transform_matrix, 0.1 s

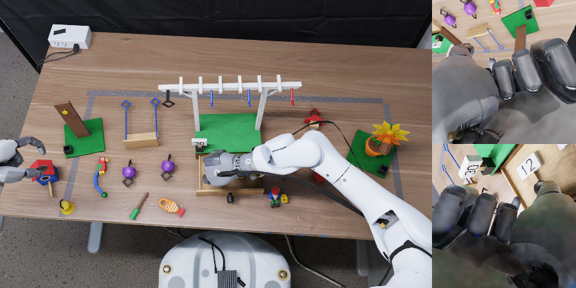R 441 41 75, 49 5 -87, 7 -100 -2, 31, tips -47 -145 235, -43 -182 235, -20 -146 137, 1 -146 132, 19 -154 122. L 369 470 280, 15 -50 -85, 93 37 -5, 33, tips -35 148 233, -34 190 234, -8 146 136, 12 148 131, 31 153 121. Camera 26 25 1133, 43 2 -90, 5 -100 0
right matrix: 0.871 0.068 0.487 0.441 0.050 -0.997 0.050 0.041 0.489 -0.019 -0.872 0.075; gripper: 0.031; thumb: -0.047 -0.145 0.235; index: -0.043 -0.182 0.235; middle: -0.020 -0.146 0.137; ring: 0.001 -0.146 0.132; little: 0.019 -0.154 0.122
left matrix: -0.336 0.929 0.155 0.369 0.783 0.367 -0.503 0.470 -0.524 -0.048 -0.850 0.280; gripper: 0.033; thumb: -0.035 0.148 0.233; index: -0.034 0.190 0.234; middle: -0.008 0.146 0.136; ring: 0.012 0.148 0.131; little: 0.031 0.153 0.121

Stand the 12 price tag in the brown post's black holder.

right matrix: 0.866 0.084 0.494 0.439 0.068 -0.996 0.051 0.043 0.496 -0.011 -0.868 0.067; gripper: 0.033
left matrix: -0.337 0.929 0.154 0.369 0.782 0.367 -0.503 0.470 -0.524 -0.048 -0.850 0.280; gripper: 0.036; thumb: -0.035 0.149 0.233
